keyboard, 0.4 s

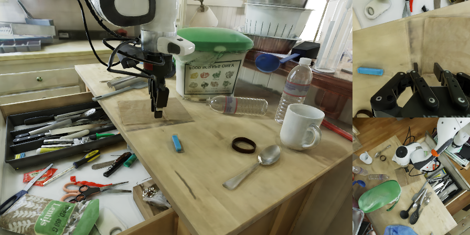R -39 277 559, 0 100 -1, -31 1 95, 35. Camera 312, 3 47 88, 100 -6 0

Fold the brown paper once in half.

> f10
